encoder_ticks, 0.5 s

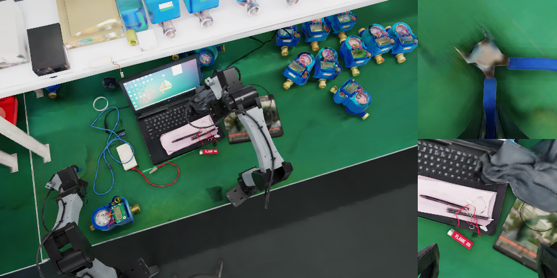R joints -12 77 97 -84 -6 -11, 273 -353 295, 45 1 -89, 1 -100 -1, 78. L joints -11 112 66 -20 -21 -37, 432 289 14, 45 28 -85, 52 -86 -1, 10. Camera -89 -34 1274, 27 -20 -94, -60 -80 0
1907,2925,3157,1088,1979,1919,78,1925,3320,2802,1820,1810,1625,10

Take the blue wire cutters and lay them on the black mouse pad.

2145,2856,3042,1209,2027,2038,40,1895,3228,2948,1594,1811,1608,0
